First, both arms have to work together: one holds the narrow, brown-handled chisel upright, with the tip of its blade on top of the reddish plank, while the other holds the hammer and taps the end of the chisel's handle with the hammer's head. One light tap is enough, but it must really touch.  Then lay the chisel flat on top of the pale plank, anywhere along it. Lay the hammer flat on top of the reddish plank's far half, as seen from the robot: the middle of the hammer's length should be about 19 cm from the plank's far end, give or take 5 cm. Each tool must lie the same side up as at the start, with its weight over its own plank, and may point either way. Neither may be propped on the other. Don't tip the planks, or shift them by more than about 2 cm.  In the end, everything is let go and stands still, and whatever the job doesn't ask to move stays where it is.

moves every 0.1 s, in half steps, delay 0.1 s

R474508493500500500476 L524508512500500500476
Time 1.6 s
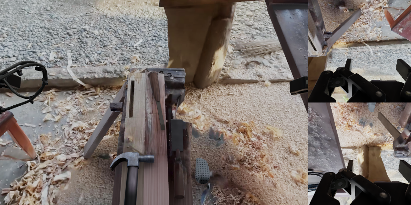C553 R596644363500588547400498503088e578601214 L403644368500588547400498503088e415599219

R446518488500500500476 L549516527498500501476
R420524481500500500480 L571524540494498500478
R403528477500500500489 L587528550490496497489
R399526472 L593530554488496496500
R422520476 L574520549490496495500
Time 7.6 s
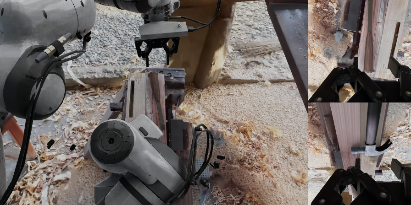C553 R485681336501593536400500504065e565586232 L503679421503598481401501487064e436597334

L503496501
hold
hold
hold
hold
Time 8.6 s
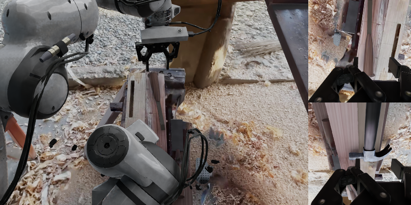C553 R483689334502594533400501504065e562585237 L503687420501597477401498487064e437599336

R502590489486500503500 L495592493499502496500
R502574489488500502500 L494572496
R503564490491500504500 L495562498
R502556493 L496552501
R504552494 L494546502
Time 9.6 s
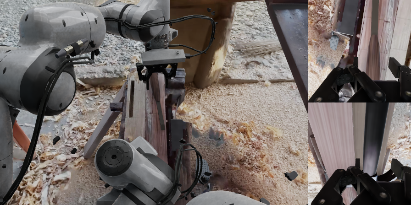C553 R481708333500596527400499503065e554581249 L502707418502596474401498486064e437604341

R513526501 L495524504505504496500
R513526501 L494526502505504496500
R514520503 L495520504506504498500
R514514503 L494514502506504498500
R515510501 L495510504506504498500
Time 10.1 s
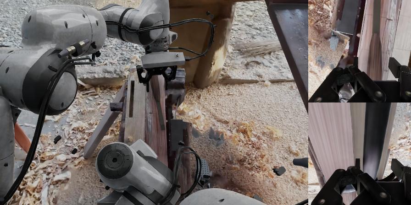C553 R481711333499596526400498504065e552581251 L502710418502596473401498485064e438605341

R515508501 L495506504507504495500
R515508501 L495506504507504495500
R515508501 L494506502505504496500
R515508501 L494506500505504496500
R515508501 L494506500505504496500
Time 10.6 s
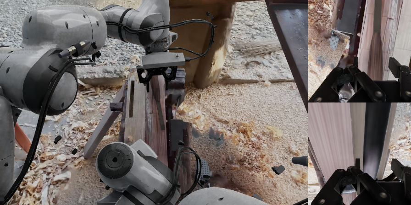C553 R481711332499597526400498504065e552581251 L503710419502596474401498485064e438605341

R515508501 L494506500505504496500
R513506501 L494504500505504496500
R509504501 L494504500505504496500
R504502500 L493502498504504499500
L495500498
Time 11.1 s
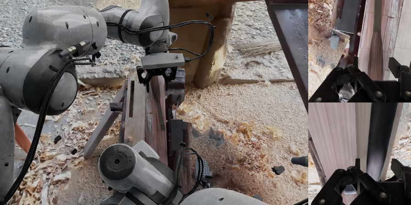C553 R483712333500596527400499504065e552581251 L502711419502597474401499486064e438605341

L495498498
L495498498
R501498502501500497460 L491498499504504499460
R501498502501500497460 L487498499504504499460
R501498502502500499460 L487498499504504499460
R501498502502500499460 L489498498504502499460
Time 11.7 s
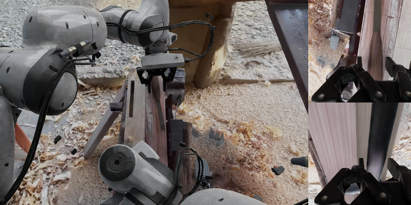C553 R483712332500596527400499503043e552581251 L502711419502597474401499486041e438605341

R501498502502500499460 L490498497504502499460
R501498502502500499466 L492496497503502497469
R501498502502500499469 L492496497503502497470
R501498502502500499469 L492496497503502497470
R507470502502500499469 L490474497506506498470
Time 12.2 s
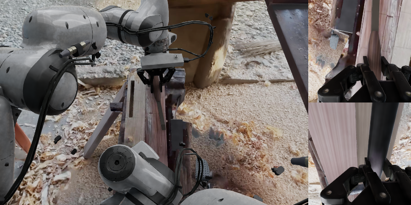C553 R483712332500596527400499503030e553581251 L502711419502597475401499486029e438605341

R514442503 L487452499506510498490
R526420505 L483434500513524499490
R530406510 L479424501519536499490
R528402517502498506490 L478426498525544499490
R529404519502496510490 L480432493527548498490
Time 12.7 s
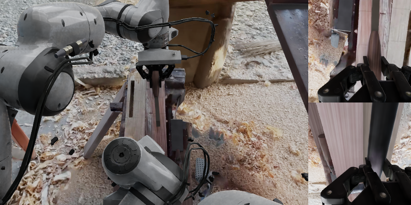C553 R487703333501597526400499505029e560580247 L500703422500598482400500501029e437601338

R529404521500494523490 L482440487529550498490
R530406523499492532490 L482444486531552497490
R533402524499490541490 L482446486530550495490
R532398528499490549490 L479446484531550492490
R530394534499490554490 L477446485530548489490
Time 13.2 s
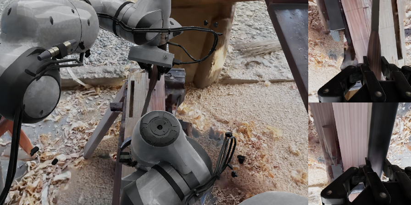C553 R493690338482596523402481503029e573580241 L500694423501600500405501531029e434592329

R528392534499490554490 L477446483530546489490
R518414525501490542490 L478458483522534491490
R512412525503490542490 L481458479522532490490
R510408526502490544490 L488458481522534485490
R507416523500492540490 L491462482518528487490
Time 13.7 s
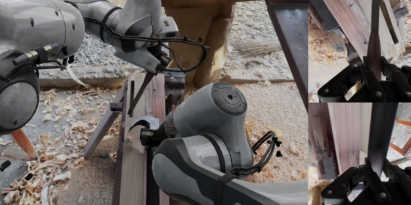C553 R499677345458588521410457501029e587581239 L499688423509598515416500554029e430584320

R509408529499492543490 L490460480520528484490
R507404529498490546490e548512492 L492456479521530483490
R502408523499490541490e540510493 L492460479518526485490
R501400530500490545490 L490460478519526482490
R498390533499488548490 L492458479520528480490
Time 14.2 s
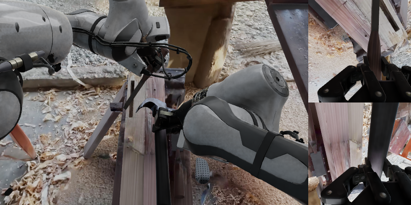C553 R504666352440578519421439500029e594582240 L499682422523595523427501568029e427580313

R493394533498488546490 L493462481519526482490
R491388540499488548490 L493462481521526481490
R491384544498490550490 L495460481522526479490
R488394541498490546490 L495464482519524482490
R488392547499490548490 L495464482520524480490
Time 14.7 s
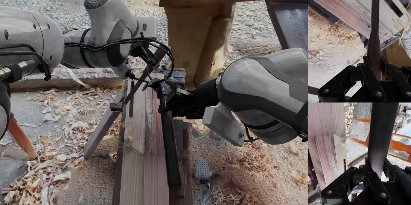C553 R506653358423562516437422499029e599581243 L500677421540587528441502580029e425578307

R487390556498490552490 L497460482521526477490
R485402551498490546490 L498464484517522478490
R487398561499490548490 L498464484519522476490
R486394565498490552490 L502462482520524473490
R485406557500492545490 L504468481515522477490
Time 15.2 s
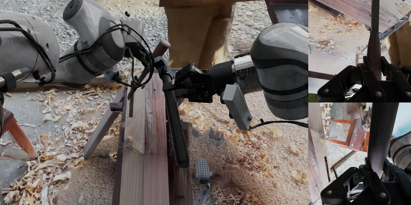C553 R507641365410542511458409500029e601579250 L500673420558576530454501589029e425576303

R485404563501492547490 L505466479513524473490
R485400568500492551490 L510462475513528467490
R483394573500490558490 L512458474514532458490
R486394580499490560490 L510458475515532456490
R484402583500492551490 L507460478514530452490
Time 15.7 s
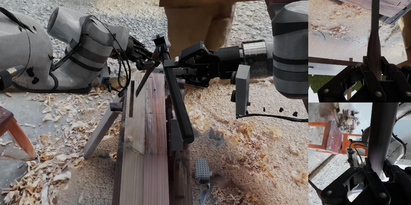C553 R507629374401516506484401502029e600576261 L502669417576560523470500596029e423576303

R483412584501494542490 L507462480514530452490
R484428566504496528490 L507472489508520465490
R482434560506498521490 L508478493506518466490
R483436556506498517490 L512478493504516464490
R486434552506498517490 L513476495504516464490
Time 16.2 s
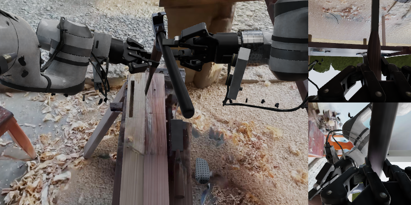C553 R505624384400503505497400503029e596574273 L503666413590541514485500599029e420577306

R489438545506498515490 L509478501503512469490
R490444540505500513490 L508480503502508476490
R491448538503500514490 L507478506501504480490
R490450536503500514490 L508478505502504482490
R489450534503498514490 L507478506502502482490
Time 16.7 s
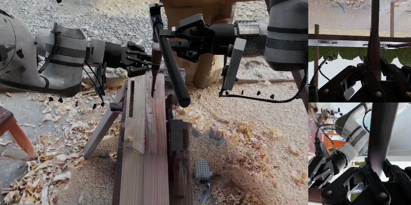C553 R503622388400503505497400502029e593573277 L503667411594532509491500600029e418578310

R489452534503498514490 L507478506500502483490
R488452537503498514490 L504480505500502483490
R491452531503500514490 L502480506501502485490
R493452526503500514490 L503478507499502487490
R495452521503500514490 L504478509499500487490
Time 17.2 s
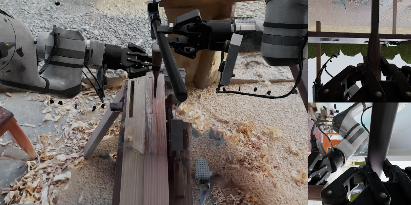C553 R502622392400503504498400502029e590573280 L503667410596529507493500600029e418579311

R497450516503500514490 L504476509500500489490
R499450515503500514490 L504478509500500489490
R499450513503500514490 L504478509500500489490
R499450513503500514490 L504478509500500489490
R499450513503500514490 L504476509500500489490
R499450513503500514490 L504476509498500490490
R499450513503500514490 L504476509498500490490
R499458513504498511490 L504478509498500490490
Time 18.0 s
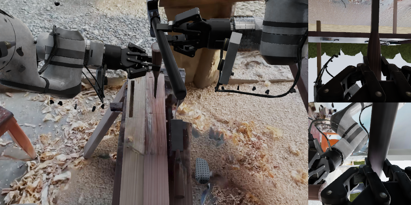C553 R502619393400499505501400502029e590573281 L504667410596528507493499600029e417579312

R499474509503498507490 L503478507498500490490
R498490505 L503478507498500490490
R497500503 L503478507498500490490
R497502503 L503478507498500490490
L501478508498500490490
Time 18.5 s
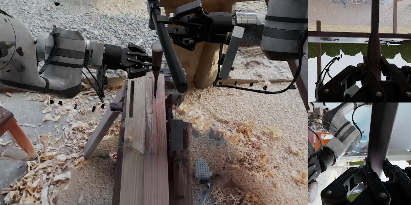C553 R502616393400497504503400501029e590573281 L504666410596528507493499600029e417579312

L501482508499500492490
L501488508
L502492506
L503492503
L503492503
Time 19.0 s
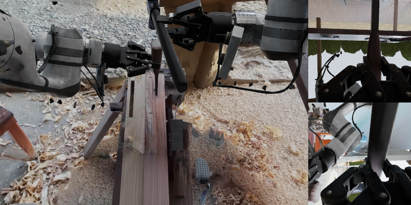C553 R501616394400496504504400501029e590573282 L504665411596525507493500600029e417579312

L503492503
L503492503
L503492503
L503494503
L501494502
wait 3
R499510498 L501508502
R499522498 L501518502
R499536498 L501526502
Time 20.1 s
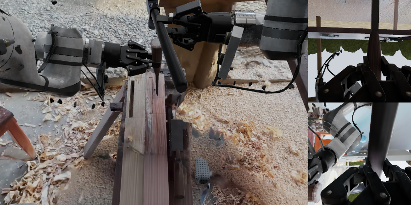C553 R501616394400496504504400501029e589573283 L504665411597524507493500600029e417579313

R501548497 L501530502
R500558496 L501528502
R500562496 L501526502
R502546495 L500518504
R502542493 L500512504
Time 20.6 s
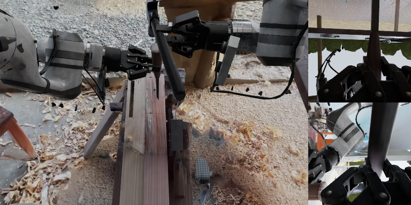C553 R501625395400497504503400500029e587573286 L504669411597523506494501600029e416581316

R502536493 L500506504
R503534492 L500504504
R503530492 L500504504
R503526492 L499504503
R503524490 L499506503
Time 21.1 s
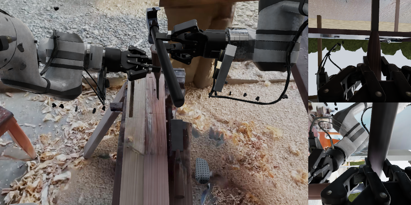C553 R501631395400497504503400500029e584573289 L504669411597523506494501600029e416581316

R503524490 L499506503
R505524490 L499506503
R505524490 L499506503
R505520490 L501506502
R505514490 L501506502
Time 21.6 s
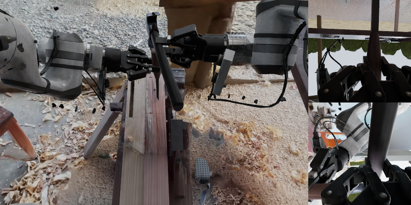C553 R501634395400497504503400500029e583574291 L504669411597523506494500600029e416581316

R505510490 L501504502
R505508490
R505508490
R505508490
R505508490
R505508490
R505508490
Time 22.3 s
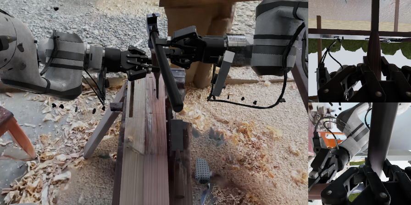C553 R501635395400496504504400500029e582574291 L504669411597523506494500600029e416581316

R503508492
R503508492
R502508493
R502508493
R502508493
R500508494
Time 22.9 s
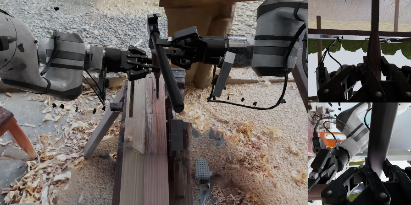C553 R501635395400495504505400500029e583574291 L504669411597523506494500600029e416581316

R500508494
R498508494
R498508494 L498504501
R498508494 L496504501
R498508494 L496504501
R496506495 L496504501
R497506497 L496502501
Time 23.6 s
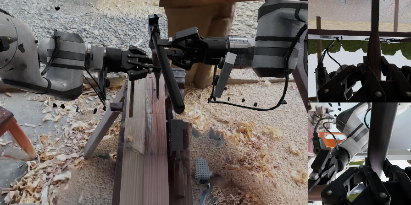C553 R502635394400495504505400500029e583574291 L504669411597524506493500600029e416581316

R497506497 L496504501
R497506499 L496504501
R497506499 L496502501
R497506499 L496502501
R497506499 L496502501
R497506499 L496502501
R497506499 L496502500
R497506499 L497502499
R497506499 L497502499
R497506499 L497502499
R497506499 L497502499
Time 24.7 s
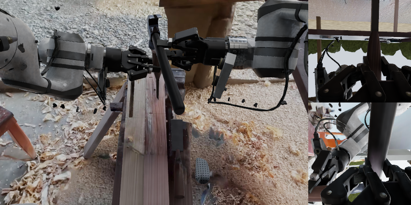C553 R502635394400495504505400500029e583574290 L504669412597524507493500600029e416581316

R498506501 L497502499
R498504501 L497502499
R500504500 L497502499
R500508500 L497506499
R500512500 L497508499
R500512500 L497508499
R500512500 L497508499
R498512501 L497508499
R498510501 L497508499
R499510503 L497508499
R499510503 L497508499
R499510503 L497508499
R499510503 L497508499
R499510503 L497508499
R499510503 L497508499
R499510503 L499508498
R499508503 L499508498
R499508503 L499508498
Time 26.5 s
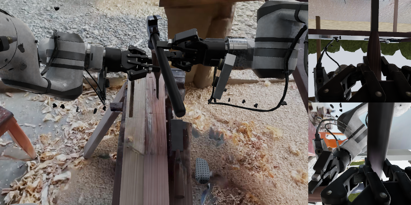C553 R502636393400496504504400501029e583574290 L504669412597524507493500600029e416581316

R499508503 L499508498
R499506503 L501508497
R499506503 L501508497
R499506503 L500508496
R499506503 L500508496
R499506503 L500508496
R499506503 L500508496
R499506503 L500508496
R499506503 L500508496
R499506503 L500508496
R499488503 L500508496
R499470503 L500508496
R499442503 L500508496
R499416503 L500508496
R516396520 L497492482
R538376537503502501490 L492474467503504503490
R551384551508506493490 L486472441512512515490
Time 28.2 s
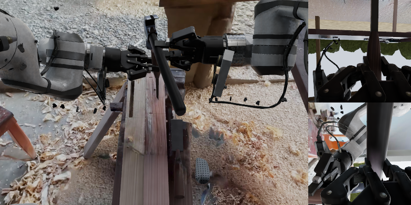C553 R501634394400501502500400504029e584573289 L503669412597524508492500600029e417580314

R556400558512508481490 L480468420520522525490
R548422552513508472490 L480470407527532531490
R537434546515508466490 L478474403530536534490
R526446539514508465490 L480484401530538534490
R520452537514508463490 L480492396528538534490
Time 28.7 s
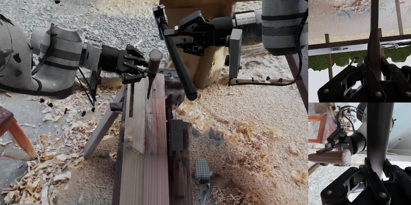C553 R508634402403525505476403502029e584573288 L500667402591541500507483598029e420576303

R517460534514508463490 L480500390528538534490
R515466535514508465490 L478504386529538536490
R513474534516510464490 L477508383529538536490
R511480534516510464490 L476512381529538538490
R506488534516510464490 L474520380529536538490
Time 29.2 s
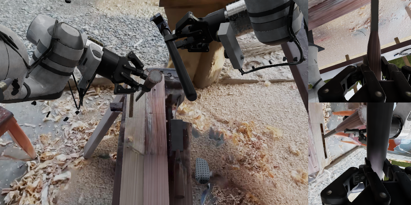C553 R510644406416554508446416499029e583573288 L496669387579560492532469590029e424573288

R502492533514508465490 L472524380529536538490
R498502535514508463490 L469530379528536541490
R496510536514508463490 L468534382528536541490
R491518538516510462490 L467538384531536542490
R488522537516510462490 L466540387531536542490
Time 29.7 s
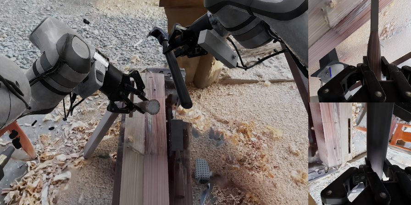C553 R510657409436576513423436498029e579573289 L493674369563578492556462574029e428574268

R485526534516510462490 L465544391531536542490
R484528532516508462490 L462546395531534542490
R482530530516508462490 L462548401531534542490
R479530529516508462490 L461550408530534544490e487548381
R479528529516508462490 L462550416530534544490e482548391
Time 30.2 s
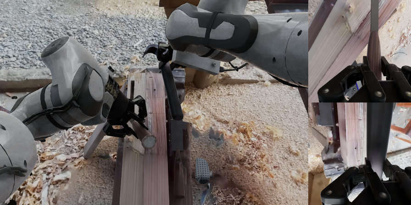C553 R508674410464592517407464498029e572575295 L490681353543590498577464552029e429580248

R477528530516508462490 L463550424532534544490
R478526532517508466490 L466552432532532544490
R477522534516506468490 L464552439530532544490
R476518537514506475490 L465552447530532544490e482546430
R474516540514504482490 L464550456530532546490e481542439
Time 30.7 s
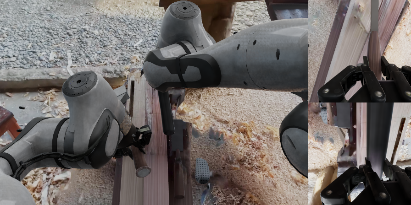C553 R506691409491597521400491500029e563578301 L487690343522597511593475528029e425587234

R475514542512502493490 L468550465532530544490
R475516542513502499490 L471552468532528544490
R480514542511502502490 L472556476526522539490
R483510541510502505490 L472556483519516533490
R483502539510500505490 L474552488513510527490
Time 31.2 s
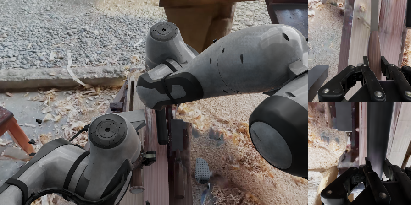C553 R504706409498597522400497501029e557583307 L486698338506596528599491507029e424591228

R484482536510500505490 L476540492508506521490
R484472536511500507490 L481540494501502515490
R486466535509500507490 L483542496498500511490
R487470533508500505490 L485544495495498510490
R489468532508500505490 L486540492493498511490
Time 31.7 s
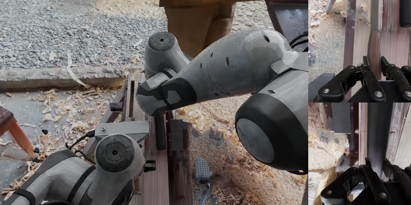C553 R503711410497597523400497501029e554585310 L484703338503594533600495503029e425592228

R489472532508500505490 L488538492491498510490
R491476531508500505490 L490538491488498509490
R491482531508500505490 L491538493486498508490
R491482531508500505490 L493534492488498509490
R491486531508500505490 L495534491488500507490
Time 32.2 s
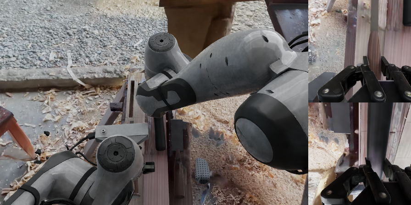C553 R503711410497597523400497501029e554585310 L483706338502595531600496505029e427589231

R491492531508500505490 L496532491488500507490
R491492531508500505490 L498528490488502509490
R490492530508500505490 L498524490490502508490
R490492530507500506490 L499520492490502508490e517488523
R492492529507500506490 L499516492492502507490e514490520
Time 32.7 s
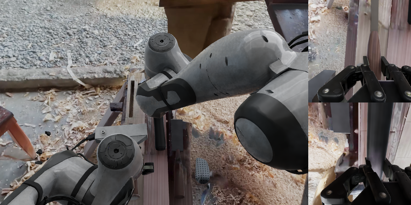C553 R503711410497597523400497501029e554585310 L483708338502596529600496505029e429587234

R492492529507500506490 L499516492492502507490
R492492529507500506490 L497514493492502507490
R492492529507500506490 L497514493493502509490
R492492529507500506490 L497512493493502509490
R492492529507500506490 L497512493493502509490
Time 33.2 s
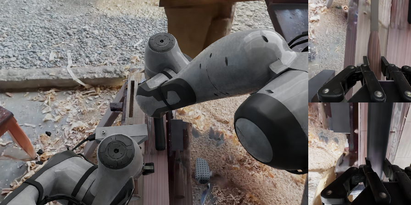C553 R503711410497597523400497501029e554585310 L483709338502596529600496505029e429586236

R492492529507500506490 L495512493493502509490
R492492529507500506490 L495514493493502509490
R492492529507500506490 L495514493493502509490
R492492529507500506490 L495514493493502509490
R492492529507500506490 L495514493493502509490
R492492529507500506490 L495512493493502509490
R492492529507500506490 L497512493492500507490
R492492529507500506490 L498510490493500505490
R492494529507500506490 L498510490495500504490
R492496529507500506490 L496510491495500504490
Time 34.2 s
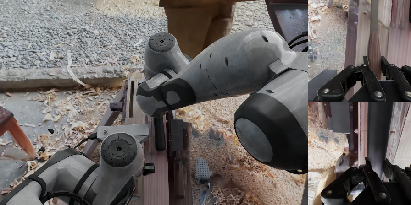C553 R503711410497597523400497501029e554585310 L483710338501596527600498504029e430586237

R492498529507500506490 L497510493
R492498529507500506490 L497510493
R492498529507500506490 L497508493
R492498529507500506490 L498506494
R492498529507500506490 L498506494
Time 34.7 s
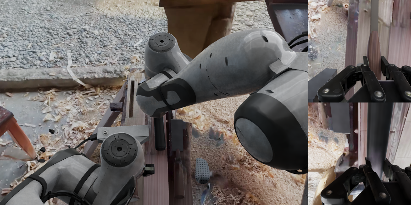C553 R503711410497597524400497501029e554585310 L483710337501596526600498504029e430585238

R492498529507500506490 L499506496
R492498529507500506490 L499504496
R492498529507500506490 L499504496
R492498529507500506490 L499504496
R492498529507500506490 L499504496
R492498529507500506490 L499504496
R492498529507500506490 L499504496
R492498529507500506490 L498504494
R492498529507500506490 L498502494
R492498529507500506490 L498502494
R492498529507500506490 L499500496
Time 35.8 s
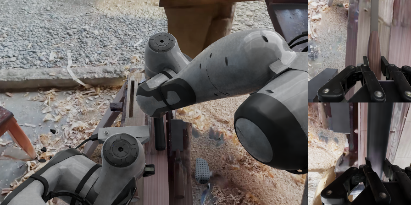C553 R503711410497597524400497501029e554585311 L483711337500597526600499504029e431585238

R492498529507500506490 L499500496
R492498529507500506490 L499500496
R492498529507500506535 L499502496499498503536
R492500529507500506535 L499504496499498503536
R492498529507500506535 L499502496498498501536
R493492526506502504527 L497500497498498501527
R498482524503502503518 L496496495498498501518
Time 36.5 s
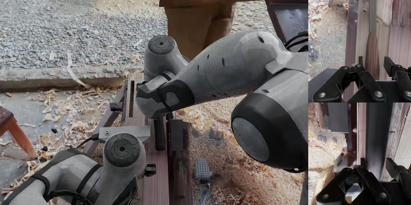C553 R502713411496597525400496500055e553586311 L483711338500597526600499504056e431585238

R500474523503502503510 L496490495498498501508
R500438523 L494460496
R500406523 L492428497
R502368523 L492392497
R505338518 L493368494
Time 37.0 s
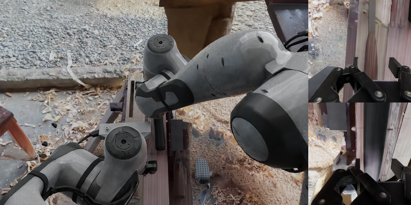C553 R501709413496597525400496500065e554585310 L484705338499597523600500505065e429588234

R509336512 L494372489e426556419
R511346507 L491382488e434548433
R512376504 L490412485
R512402504 L492438484
R510428505 L494462483
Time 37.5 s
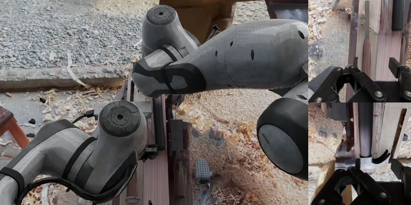C553 R500689413495597526400495501065e559580304 L483685339499597526600500504065e422594224

R509442507 L494478483
R509452507 L495488482
R509456507 L495492482
R509456507 L496494484
R509456507 L498496484
